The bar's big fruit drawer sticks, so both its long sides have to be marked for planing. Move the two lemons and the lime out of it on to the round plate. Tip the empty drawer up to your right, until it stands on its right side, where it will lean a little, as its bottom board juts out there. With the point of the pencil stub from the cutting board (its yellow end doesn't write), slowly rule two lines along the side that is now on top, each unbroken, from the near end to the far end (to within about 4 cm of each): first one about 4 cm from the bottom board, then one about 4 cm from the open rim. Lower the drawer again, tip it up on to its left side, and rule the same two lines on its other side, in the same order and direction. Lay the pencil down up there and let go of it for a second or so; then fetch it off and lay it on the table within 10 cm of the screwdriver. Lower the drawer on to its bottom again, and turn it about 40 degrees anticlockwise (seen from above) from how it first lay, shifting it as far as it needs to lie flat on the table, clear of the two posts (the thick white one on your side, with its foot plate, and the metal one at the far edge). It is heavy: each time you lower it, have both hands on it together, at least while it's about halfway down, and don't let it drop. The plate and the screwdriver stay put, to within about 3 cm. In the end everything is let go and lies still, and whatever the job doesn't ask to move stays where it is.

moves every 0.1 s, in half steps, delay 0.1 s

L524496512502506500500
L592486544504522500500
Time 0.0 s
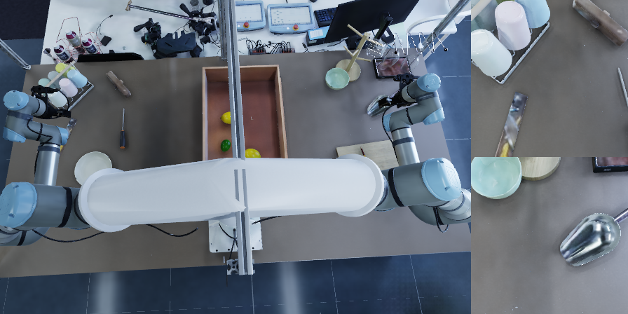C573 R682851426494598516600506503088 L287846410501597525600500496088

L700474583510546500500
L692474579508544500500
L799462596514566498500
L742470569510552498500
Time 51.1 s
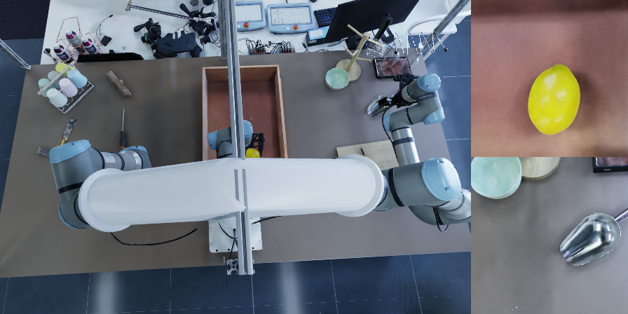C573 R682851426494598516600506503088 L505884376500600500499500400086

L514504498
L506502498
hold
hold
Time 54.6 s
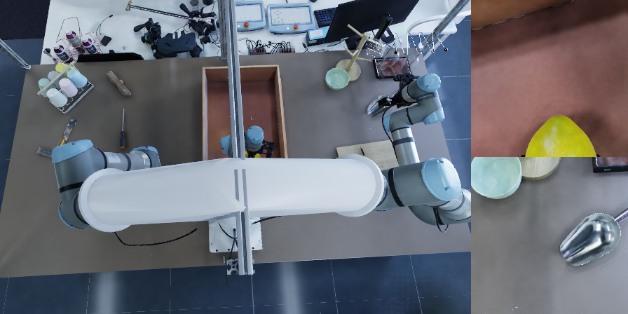C573 R682851426494598516600506503088 L517900377500600500475500403064

L498502500498500500460
L498502500498500500460
hold
hold
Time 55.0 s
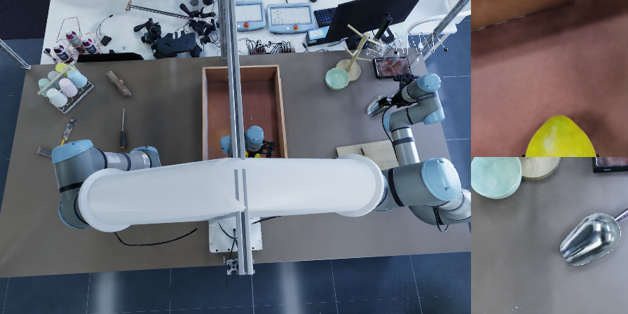C573 R682851426494598516600506503088 L517900377500600500475500403063

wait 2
L496490500
L496478500
L496472500
L498474502
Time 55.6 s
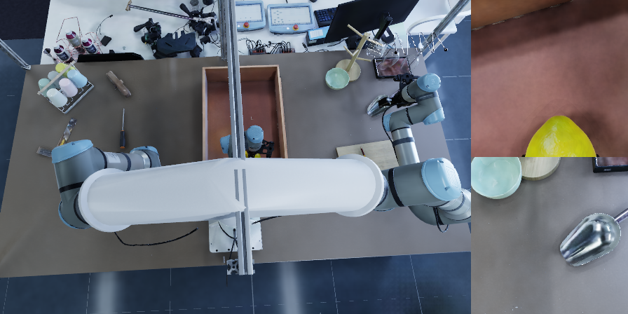C573 R682851426494598516600506503088 L517900376500600499475500403063

L498480504
L500486504
L500492504
L500494504
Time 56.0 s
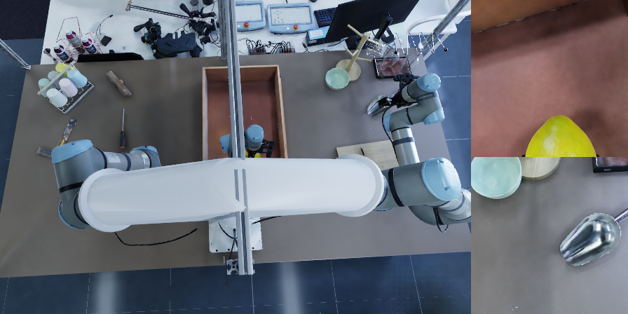C573 R682851426494598516600506503088 L517897376500600499475499403063

L500496502
hold
hold
hold
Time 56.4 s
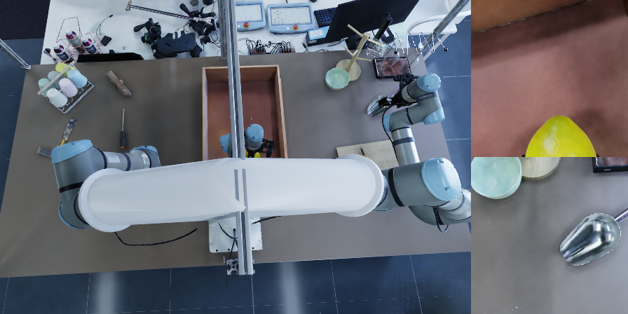C573 R682851426494598516600506503088 L517896377500600499475500403063

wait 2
L494496500
L474480504500502502490
L444456508
L404428509500504504490
L364398509500506504490
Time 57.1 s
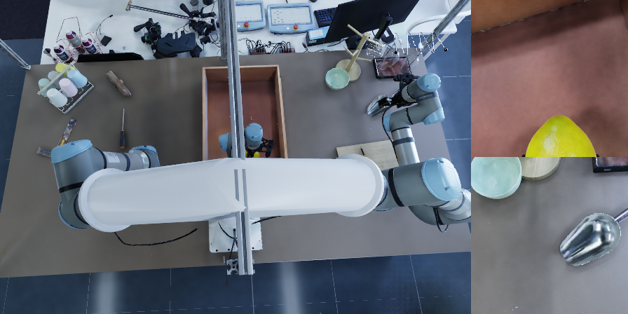C573 R682851426494598516600506503088 L515894377500600500475500403063

L332372503500506504490
L304352493500508504490
L284338483500508504490
L328374481500506502490
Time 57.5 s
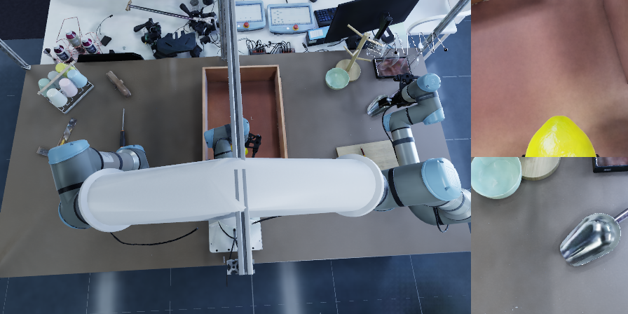C573 R682851426494598516600506503088 L497879378499600500472499404063

L326372473500506502490
L328376465500506502490
L328378459500506502490
L342388457
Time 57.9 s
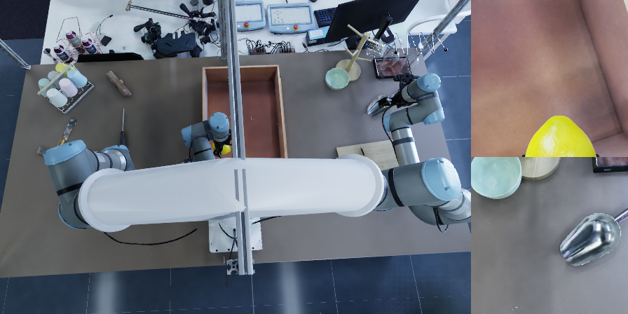C573 R682851426494598516600506503088 L475863375498600500469499405063

L374414463
L414442474
L448468484
L470484490
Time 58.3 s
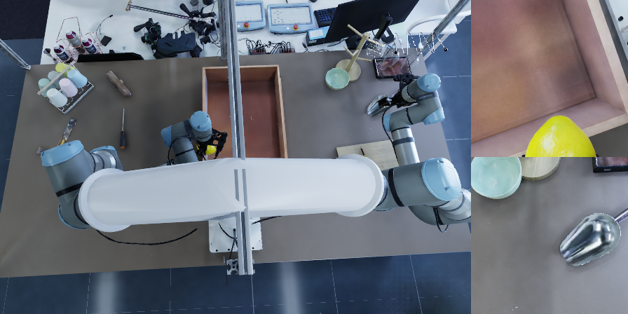C573 R682851426494598516600506503088 L460852371498600500468499405063

L484494494
L490498498
L494500498
L496502500
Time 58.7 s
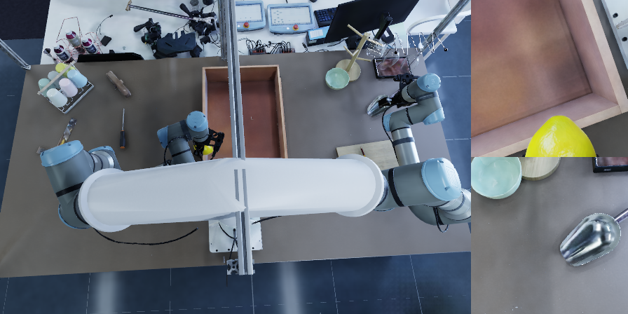C573 R682851426494598516600506503088 L458850370498600500468499405063

hold
hold
L496506504
L480518510500502500490
L458538522
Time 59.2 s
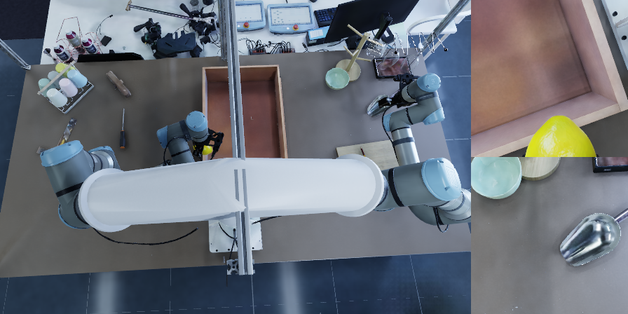C573 R682851426494598516600506503088 L457850370497600500468499405063

L426564536498504502490
L390588549498506502490
L350608559498506502490
L310622563500508500490
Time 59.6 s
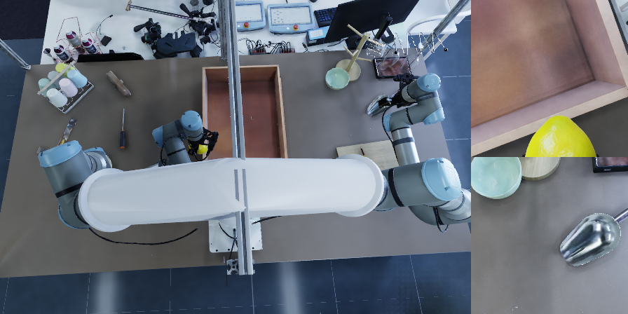C573 R682851426494598516600506503088 L449857374497600499466498406063

L270630561500508500490
L312600543500506500490
L284600535500506500490
L254596521500508500490
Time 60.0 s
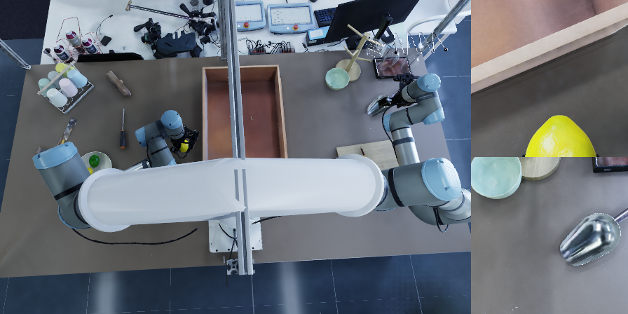C573 R682851426494598516600506503088 L425871381497600499464498407063

L300574513500506500490
L262572499500506498490
L234566481500508498490
L284550479
